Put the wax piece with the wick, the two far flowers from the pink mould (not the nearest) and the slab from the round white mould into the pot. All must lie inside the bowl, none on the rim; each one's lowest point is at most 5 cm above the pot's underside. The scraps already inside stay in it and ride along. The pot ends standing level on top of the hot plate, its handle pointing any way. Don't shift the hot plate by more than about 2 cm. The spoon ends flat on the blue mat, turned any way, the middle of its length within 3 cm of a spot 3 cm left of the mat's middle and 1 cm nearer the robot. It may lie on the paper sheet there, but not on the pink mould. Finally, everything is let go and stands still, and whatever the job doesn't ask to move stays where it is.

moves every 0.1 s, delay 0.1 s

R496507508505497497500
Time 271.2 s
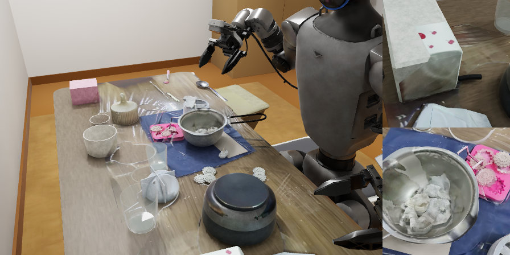C530 R517581468443560444432504574082e573578491 L550586338404527505503491600082e607594369

R492515516510495494500
R485527530518490488500
R481536539522487485500
R478541545526485482500e476458519
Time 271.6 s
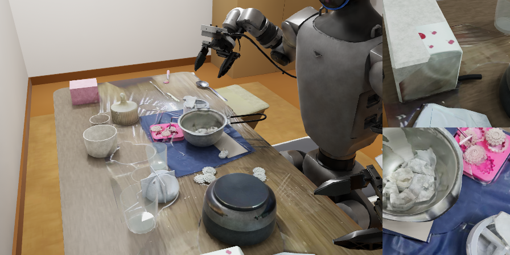C530 R514587475454573450427500568082e571573494 L550586338404527505503491600082e607594369

R479544547526485482500e468459512
R480542544524486483480
R482540540521487484480
R487535533518490487489
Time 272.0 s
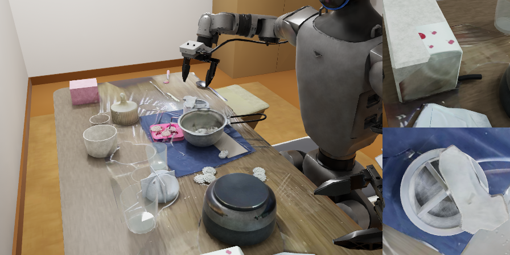C530 R504603491482594473414498551064e558561497 L550586338404527505503491600082e607594369

R494532529516493489500
R500520517510496493500
R501508510505498496500e493496498
R500501504
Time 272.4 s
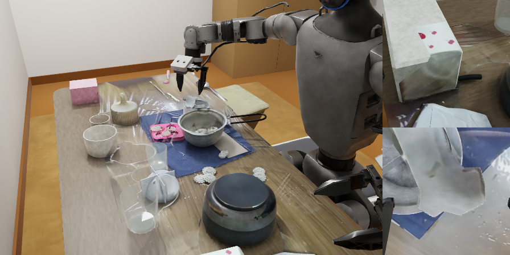C530 R503611498493599485411500545063e550560495 L550586338404527505503491600082e607594369

R497497499
R496496497
R495495498
R495495499
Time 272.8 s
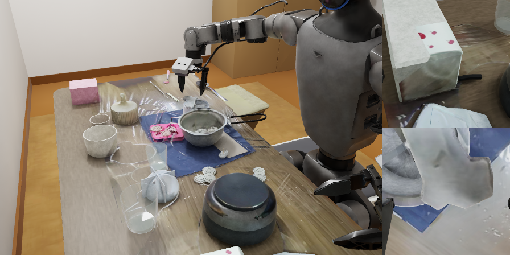C530 R504612499495599486411502545063e550559495 L550586338404527505503491600082e607594369

R496495499
R495494498
R495494498
R495494498
R495494498
R495494498
R495494498
R495494499
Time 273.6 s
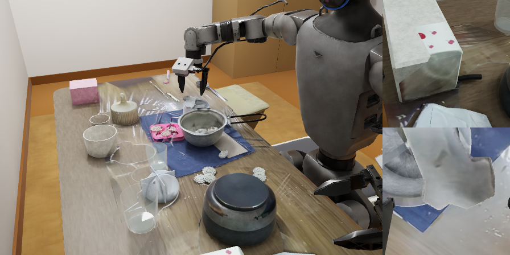C530 R504612499496599487410502545063e550559495 L550586338404527505503491600082e607594369

R495494499
R495494499
R495494499
R495494499
R496496499
R497497499
R498498499
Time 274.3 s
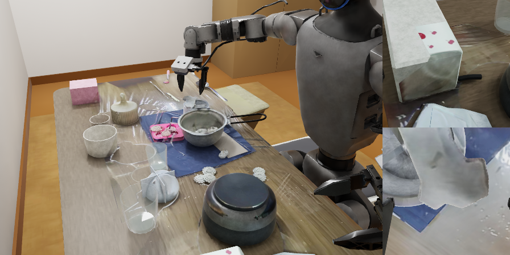C530 R503611499494599486411501545063e550559495 L550586338404527505503491600082e607594369

R498499499
R498499499
R498499499
hold
hold
